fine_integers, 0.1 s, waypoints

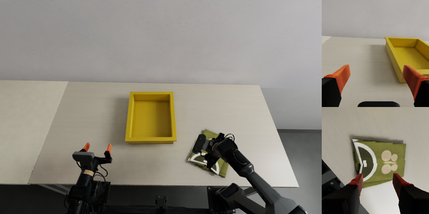R 183 -236 178, 34 -2 -94, 86 -40 32, 57. L 178 298 173, 97 -3 -23, -2 -100 7, 100. Camera -138 0 996, 56 1 -83, 5 -100 2
18341,-23640,17802,24370,15893,4093,5709,17815,29760,17305,24150,423,19097,9980

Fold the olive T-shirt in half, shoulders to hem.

17818,-23164,11302,24689,18278,2101,4299,17819,29758,17347,24136,426,19110,9980
